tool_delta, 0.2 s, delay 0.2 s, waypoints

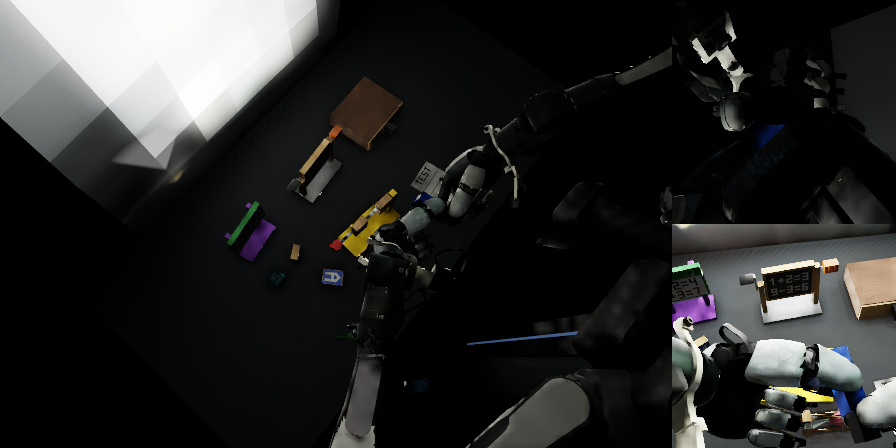R 213 814 263, -86 -10 -50, -17 98 10, 45, tips -48 -106 67, -48 -36 73, -30 -74 2, -42 -74 -12, -52 -71 -29. L 178 808 269, 64 4 76, -17 98 9, 45, tips 9 -105 79, 10 -34 81, 18 -73 14, 36 -72 6, 55 -70 -2. Camera 1011, 0 96 29, 100 0 0

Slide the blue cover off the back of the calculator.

R497499499500500501455t500500500 L500501499500500500455t500500500i500500500
